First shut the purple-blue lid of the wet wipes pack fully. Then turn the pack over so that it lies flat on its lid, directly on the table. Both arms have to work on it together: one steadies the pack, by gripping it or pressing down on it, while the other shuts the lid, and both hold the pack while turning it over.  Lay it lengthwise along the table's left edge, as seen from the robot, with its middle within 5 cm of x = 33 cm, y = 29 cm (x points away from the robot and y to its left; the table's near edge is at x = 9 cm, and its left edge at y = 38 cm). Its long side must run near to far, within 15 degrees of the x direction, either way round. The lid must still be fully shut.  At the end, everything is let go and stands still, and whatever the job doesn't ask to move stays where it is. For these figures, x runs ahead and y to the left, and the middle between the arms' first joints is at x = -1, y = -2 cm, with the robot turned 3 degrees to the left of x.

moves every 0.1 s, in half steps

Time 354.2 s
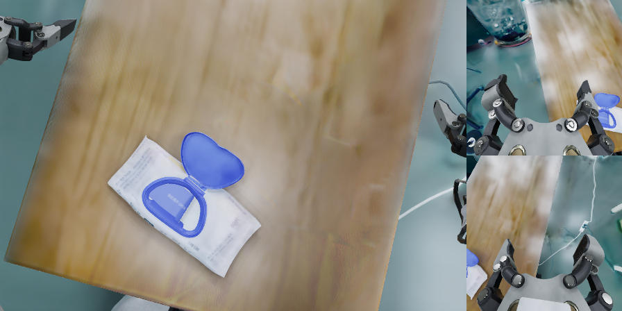C581 R582680298504559581600498496121e570676175 L437673327531558575590507457121e430672212

R487508491501498506500 L506506495497502494500
R476514482501498512500 L513512491497506488500
R463524469502498520491 L517520484492508481500
R454528464500496524491 L520526480490510477500
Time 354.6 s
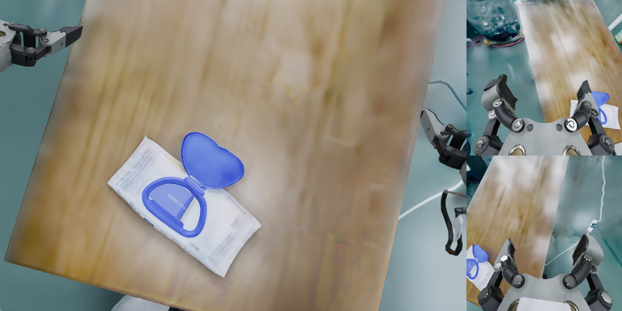C581 R576683294497558581600509498116e566676170 L440675324541557571588496453121e429672212

R452534458499494526488 L520528480488512475495e469494489
R452532458499496526493 L520530478486512475495e459492488
R452534456497496526490 L520532476484512479495
R448532457497496526493 L524530478482512480500
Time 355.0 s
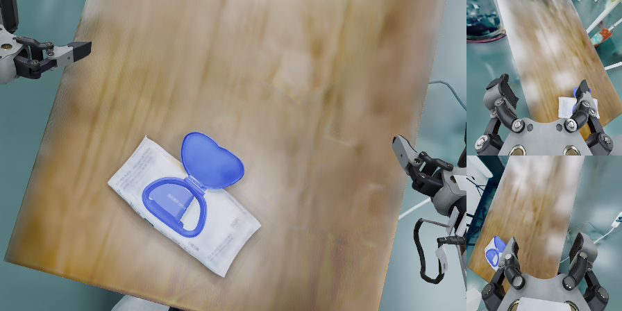C581 R566689286482557580596528502103e560674161 L445680320556555561581477447116e423671210

R452532458495496527490 L524528480482512478500e458488500
R450534459495494527494 L522526480482514478500e448484501
R452534458493494527491 L520532476478514482500
R452538456490496525493 L522532478476514484500
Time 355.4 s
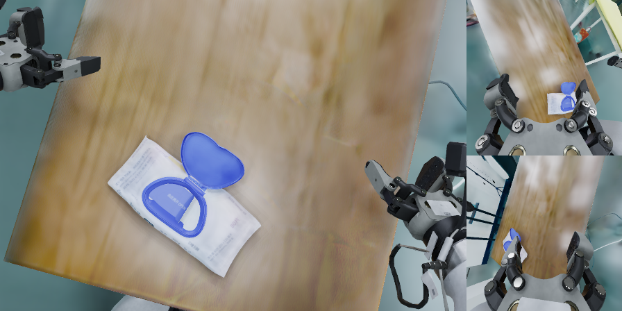C581 R557694279470555578590544504094e556671154 L449685316568553550572459444115e417669211

R452536456488496525490 L524526480478514482494e453480515
R448536457488494525493 L524524480478514482494e443474516
R448536457488492525491 L522532476475516488494
R446536457486492525494 L524532476473516489500
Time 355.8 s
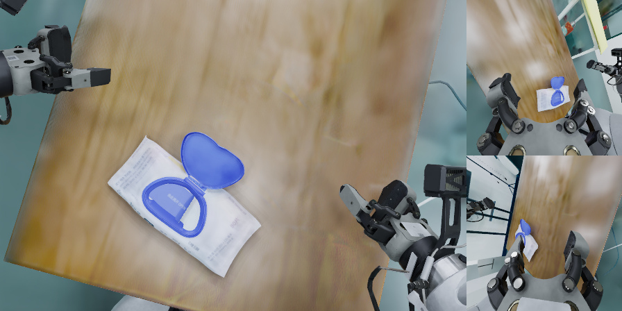C581 R547700272457554573581559504083e552668149 L454690312579551533561442445110e409665215

R448536457484494524490 L524524482473514487500e467478533
R446534459484494524493 L522526482473514489500e461472536
R446534457482492524490 L520530478471516493500
R446534457482492524493 L524528478471516493500
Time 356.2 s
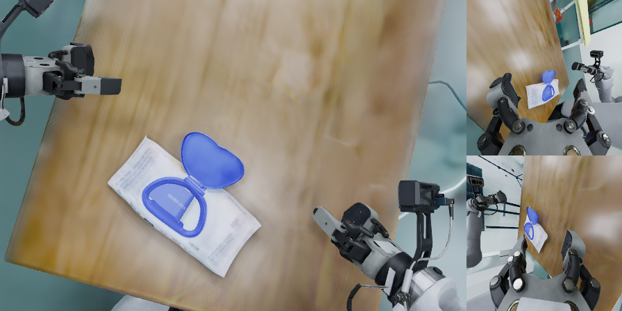C581 R535707263443552563568574500070e550666146 L459695307587549512548426454108e404661223

R448534459482492522490 L524524482471516493494
R448534457480492522494 L524522482471516495494e487476550
R448532457480494520491 L527522483471516495494e485472552
R446534457480494520493 L520528480470516499500
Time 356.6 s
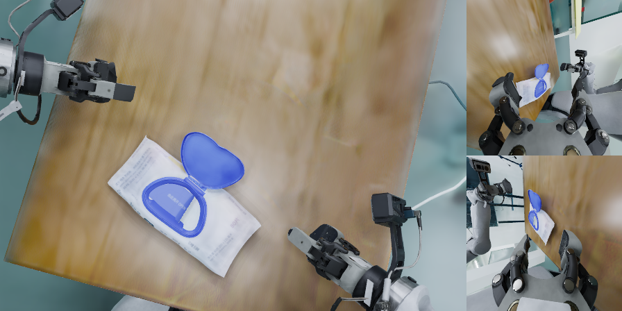C581 R524714255432551553556582493059e548666145 L464700304589545492540415465102e404658232

R465520473487496513500 L513518489482510500500
R472518477487496511493 L515512492486508499500
R467518475485494512494 L515512487482510502500e490472539
R465520475485494512500 L513516487480512504500e490468543
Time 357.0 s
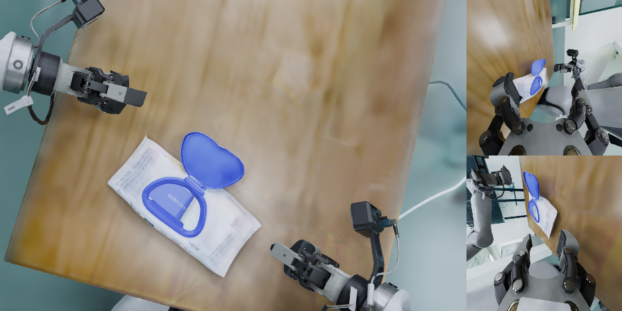C581 R518718249426550546549586486051e547665145 L467703301588543481538411474102e404655239

R481510490493496507500 L503512494490506503500
R485508491494498505494e514502499 L504510496492506503500
R483508490494498505494e516502496 L505508493490506501500
R483510486492496505500 L508506495492506501500
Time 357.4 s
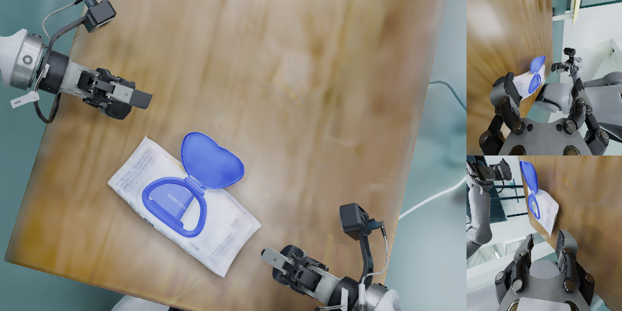C581 R514720247424549542546587483046e549666146 L468704300587542474538410478102e405652244

R487510487492498505500 L504508496492504503500
R489508491494498503500 L502506496494504503500
R489506491494498503500 L502506496494504503500
R487506491496498504500 L502506496494504501500
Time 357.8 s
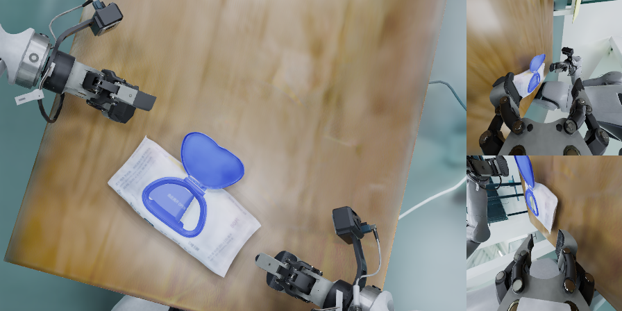C581 R512721245422549539545587480045e549666146 L469705299586542470538409481102e405650247

R487506493496498504500e516502500 L504506496494504501500
R491504495e520502498 L500504498
hold
Le494490505
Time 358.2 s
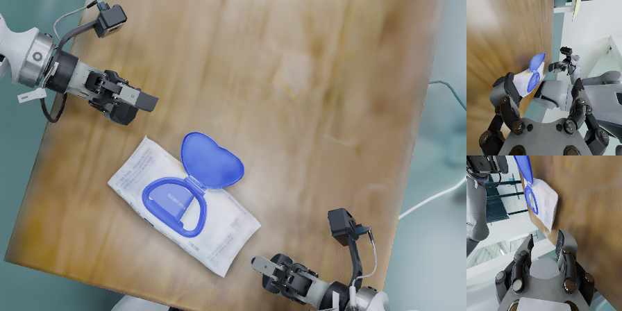C581 R511722244421548538543588480045e551666145 L470706299585541468538409483102e405648250

Le494490505
hold
hold
hold
hold
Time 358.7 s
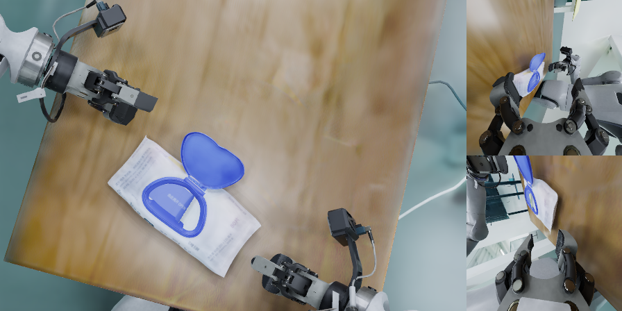C581 R511722244421548538543588479045e551666145 L470706299585542467538409483102e405647250

hold
hold
hold
R489520509 L504502500
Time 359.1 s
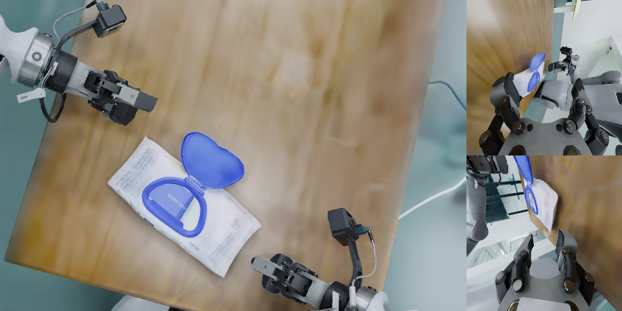C581 R511723244421548538543588479045e551666146 L470706299585542468538409483102e405647250

R478542518 L508506499
R470540521 L512508497
R468526523 L514510495e497490508
R466514525 L514508495e495486511
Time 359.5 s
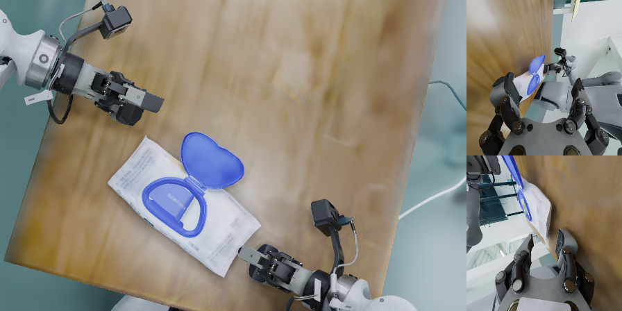C581 R505730248421548538544588479045e549669151 L472707299585541468537409483102e405647251

R466510525 L508510495
R470508523500500500492 L508508497
R474508521500500500493 L512508497
R487512509500500500475 L514508497500500502500
